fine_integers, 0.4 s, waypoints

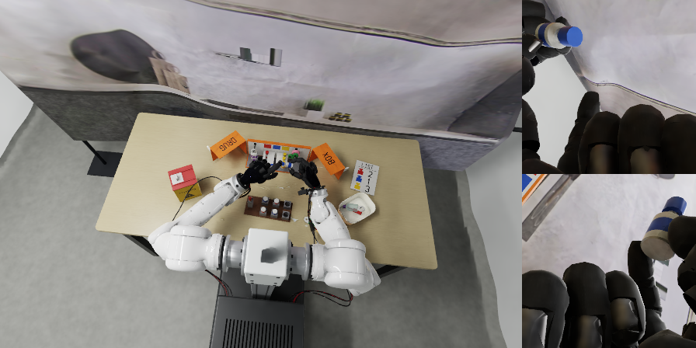R 455 -77 245, 10 98 18, -98 12 -13, 19, tips -36 -147 185, -18 -169 182, -25 -129 97, -21 -133 86, 2 -125 79. L 426 -14 270, 40 -85 -35, 36 -21 91, 47, tips -46 118 203, -24 174 199, -20 121 109, -9 124 99, 0 122 84. Camera -181 10 1372, 46 3 -89, 10 -100 1
45472,-7681,24490,-10719,10322,11015,1935,-3599,-14661,18497,-1836,-16927,18191,-2533,-12884,9748,-2089,-13348,8645,197,-12467,7912,42609,-1447,26991,18224,6489,1347,4652,-4644,11805,20252,-2361,17385,19950,-2036,12117,10946,-867,12360,9907,-50,12155,8424

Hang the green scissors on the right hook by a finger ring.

45642,-7728,24784,-10684,10239,10974,0,-3611,-14666,18496,-1868,-16982,18222,-2541,-12887,9737,-2092,-13350,8642,205,-12462,7926,42611,-1488,27058,18235,6484,1350,4511,-4642,11795,20254,-2363,17387,19951,-2037,12117,10946,-873,12364,9900,-48,12154,8427
